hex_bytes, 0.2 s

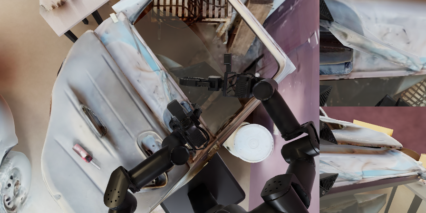R 103 1163 173, -95 30 11, 32 91 25, 50. L 105 1210 37, -8 94 34, 80 -15 59, 103. Camera 1321, 0 100 5, 100 0 0

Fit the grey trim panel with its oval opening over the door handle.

8048017FE8008008008438098037F07F98017FA00F
